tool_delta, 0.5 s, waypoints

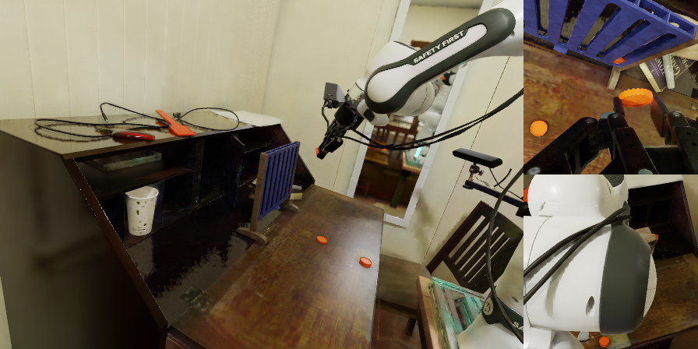R 218 183 834, -29 89 35, 16 -32 93, 30. Camera 430, 5 33 94, 99 -16 0

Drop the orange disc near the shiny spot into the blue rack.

R558524482517511540470
